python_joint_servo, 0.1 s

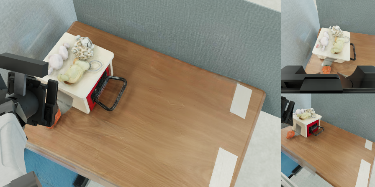R joints 53 74 38 -17 31 32, 230 193 105, 72 11 -68, 17 -99 2, 54. Camera 1 -162 846, 43 20 -88, 43 -90 0
arm.servo_j([0.922, 1.285, 0.670, -0.294, 0.535, 0.558])
arm.gripper.move(0.054)

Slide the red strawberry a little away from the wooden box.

arm.servo_j([0.903, 1.360, 0.645, -0.174, 0.507, 0.518])
arm.gripper.move(0.067)
